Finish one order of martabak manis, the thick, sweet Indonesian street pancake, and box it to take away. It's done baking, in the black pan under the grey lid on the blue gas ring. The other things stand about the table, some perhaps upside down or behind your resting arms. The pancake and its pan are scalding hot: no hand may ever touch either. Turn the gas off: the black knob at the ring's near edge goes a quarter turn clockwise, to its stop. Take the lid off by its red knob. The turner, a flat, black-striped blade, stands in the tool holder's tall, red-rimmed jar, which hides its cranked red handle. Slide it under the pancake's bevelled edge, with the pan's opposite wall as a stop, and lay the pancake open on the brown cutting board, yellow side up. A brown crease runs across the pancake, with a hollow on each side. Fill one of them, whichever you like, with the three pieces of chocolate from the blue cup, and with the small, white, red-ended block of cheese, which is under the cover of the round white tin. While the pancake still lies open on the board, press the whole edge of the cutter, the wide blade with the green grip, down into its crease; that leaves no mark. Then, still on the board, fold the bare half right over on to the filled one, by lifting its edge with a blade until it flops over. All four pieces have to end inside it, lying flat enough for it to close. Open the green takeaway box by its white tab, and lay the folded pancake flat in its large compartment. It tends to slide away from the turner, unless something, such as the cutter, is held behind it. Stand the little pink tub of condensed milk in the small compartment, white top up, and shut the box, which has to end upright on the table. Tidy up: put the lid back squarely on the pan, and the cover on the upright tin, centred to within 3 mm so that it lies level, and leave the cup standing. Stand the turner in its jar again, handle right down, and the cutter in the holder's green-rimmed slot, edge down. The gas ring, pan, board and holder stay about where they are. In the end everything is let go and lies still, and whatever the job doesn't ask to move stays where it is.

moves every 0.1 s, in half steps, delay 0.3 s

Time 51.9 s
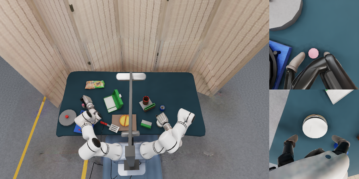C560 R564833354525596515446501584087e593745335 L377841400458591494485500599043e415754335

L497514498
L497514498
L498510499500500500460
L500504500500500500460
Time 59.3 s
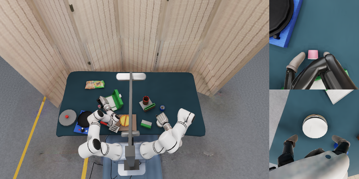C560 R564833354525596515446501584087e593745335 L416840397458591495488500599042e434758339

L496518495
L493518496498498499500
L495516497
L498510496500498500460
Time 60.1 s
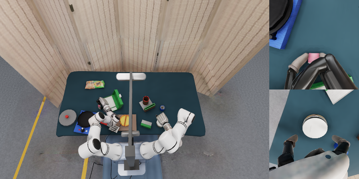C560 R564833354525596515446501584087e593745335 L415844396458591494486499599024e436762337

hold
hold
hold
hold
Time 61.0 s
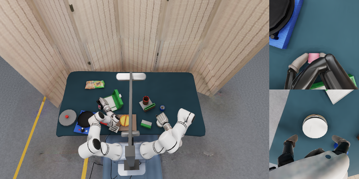C560 R564833354525596515446501584087e593745335 L415842395458591493486501599024e432758338

L544462490509502433490
L539478487506502438490
L532486490506504445490
L536494487506504445490
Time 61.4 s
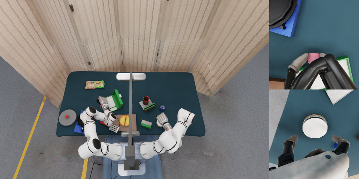C560 R564833354525596515446501584087e593745335 L425834393496600498488502599024e419746339

L537498485505504442490
L539502487505504442490
L535504486505504447490
L538518484505504442490
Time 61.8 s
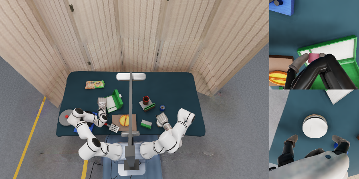C560 R564833354525596515446501584087e593745335 L434833391538592502492502600024e402741331

L544530482507504436490
L529550480503504457490
L514560485500504481490
L508538495500502493490
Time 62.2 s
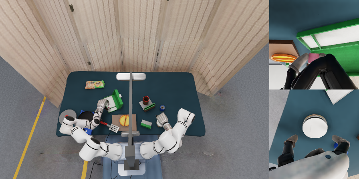C560 R564833354525596515446501584087e593745335 L444835389575566505494500600024e392748319

L504520498
L502508501
L499506497
L499506494
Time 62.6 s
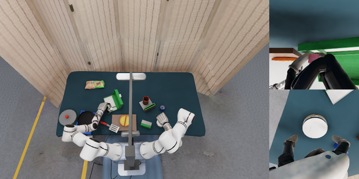C560 R564833354525596515446501584087e593745335 L445843387581559504496499600024e391757312

L499506494
L499506494
L499506494
L499506494
L499506494
L499504494498500499514
L499504494
L500502496497500501520
L499500497497500501512
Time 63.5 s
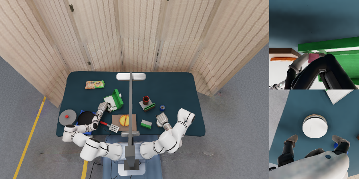C560 R564833354525596515446501584087e593745335 L445843388581559504496499600024e391758312

L498480496500500500512
L498462496500500500509
L464450494499496506510
L432446493497492512508
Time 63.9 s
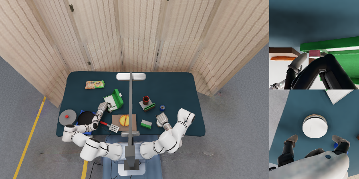C560 R564833354525596515446501584087e593745335 L446842387581559503496500600035e390755312

L378458483496486521506
L339472471495484527500
L342484470495484527500
L371490476495488523500
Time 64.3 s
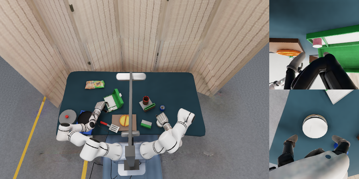C560 R564833354525596515446501584087e593745335 L434832384576565505492501600042e385745310

L384494475495488520505
L373496473495488523505
L369498473495486523500
L369498473494486525500
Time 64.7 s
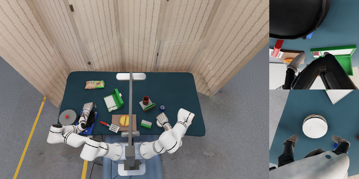C560 R564833354525596515446501584087e593745335 L406830379563577509482503598043e380733304

L379498474495488523500
L387498477495490520500
L363498471494488525505
L333498465494484529505
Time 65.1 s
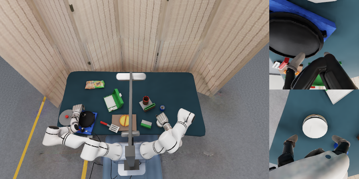C560 R564833354525596515446501584087e593745335 L380830374548587511473502596043e379728300

L357498468494486525505
L397500476496490518500
L454502488497496508500
L487502494
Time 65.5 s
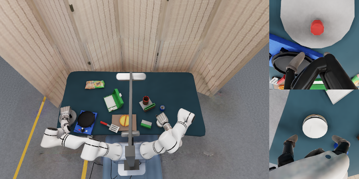C560 R564833354525596515446501584087e593745335 L351829368531594512463500593045e378727298

hold
hold
hold
L500514500500500500496
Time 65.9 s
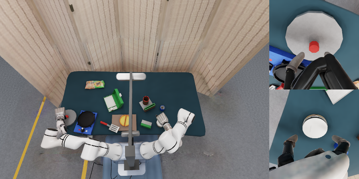C560 R564833354525596515446501584087e593745335 L345830366527596511462500592045e378729298

L500526500
L503526499
L501520498500500500489
L500516500502500501489
L500516500
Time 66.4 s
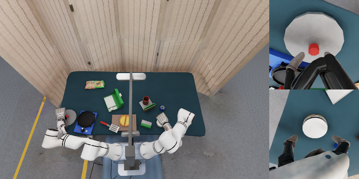C560 R564833354525596515446501584087e593745335 L345834366527596511462501592045e378731298

L500514500
L498514499
L498512499
L499508497500498500480
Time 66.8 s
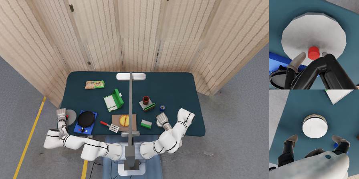C560 R564833354525596515446501584087e593745335 L345837367527596511462500592036e378735298

L498504499500498500480
L500502500500500500479
L500502500500500500480
L501502498500500500480
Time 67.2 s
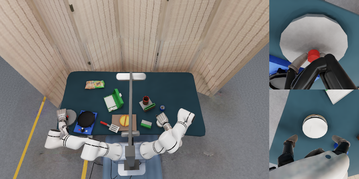C560 R564833354525596515446501584087e593745335 L345838366527596512461500592025e379737298

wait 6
L503482499
L503462499
L506424501
L511394505
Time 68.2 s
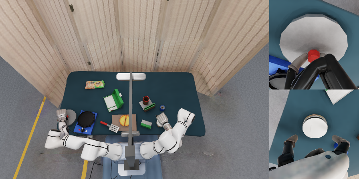C560 R564833354525596515446501584087e593745335 L346838366527596511461500592025e378734298

L526380507
L536376503
L554396500
L567414499
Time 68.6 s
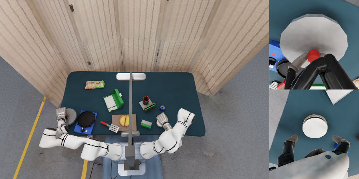C560 R564833354525596515446501584087e593745335 L351822365528595510461501592025e379719297

L588452498
L600476498
L596520505
L583554514
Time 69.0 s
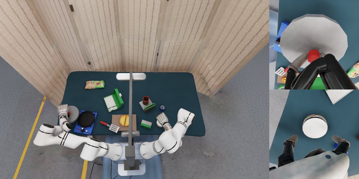C560 R564833354525596515446501584087e593745335 L365806364527596510461501592025e382706299

L580580500
L583590488
L556570485
L530544493
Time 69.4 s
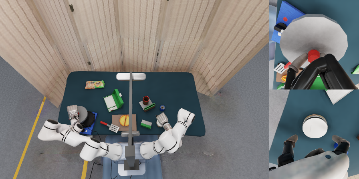C560 R564833354525596515446501584087e593745335 L383815364526596511461500592025e383715306

L506516499
L500504500
L495494504
L495494504
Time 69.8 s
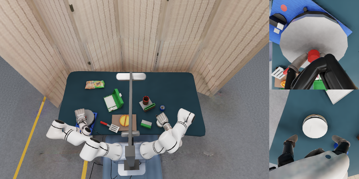C560 R564833354525596515446501584087e593745335 L391826361528596511461501592025e383730311

L495496504
L495496504
L495496504
L495494504
L495494504
L495496504
L495496504
L495496504
L495494504
L495496504
L495496504
L495496504
L495496504
L495496504
L495496504
L496496502
L498496503
L498498503
L497498501
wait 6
L502506501
L501512503
L502512501
L503514499
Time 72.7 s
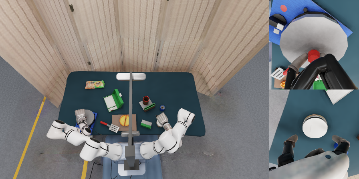C560 R564833354525596515446501584088e593745335 L391826361527596512461500592025e383731311

L503516499
L503514499
L503508499
L501504498
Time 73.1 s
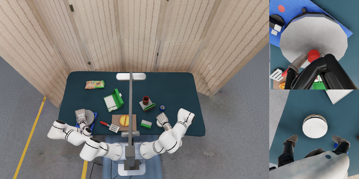C560 R564833354525596515446501584088e593745335 L390828362527596512461500592025e383733311

hold
hold
hold
hold
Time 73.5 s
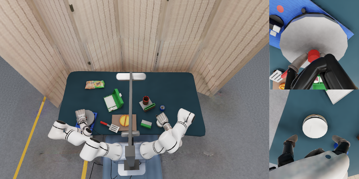C560 R564833354525596515446501584088e592746335 L391829362527596512461500592025e383734311

R499522502 L503502499500502500525
R498546503 L503502499500502500525
R497544498500500500500 L496480507500500500518
R497530498 L491460511500500500505
R498514499500500500465 L486422550503500495505
R499506497500500500465 L486400579505500489505
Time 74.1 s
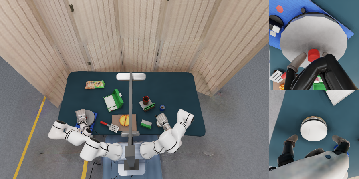C560 R564839355525596516446500584088e592749334 L391829361527596511462500592038e383730311

R501494498500500500484 L493376599508500486507
R499486497499500502491 L500372594508500484506
R499482497499500502492 L501390585509502485506
R499478502 L499412574507502488505
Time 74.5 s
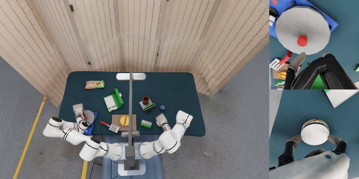C560 R564840355525596516446500584067e592751333 L388811374534593513461501592041e385713310

R501486503 L499454539503500492500
R501494503 L504480517
L504500500
hold
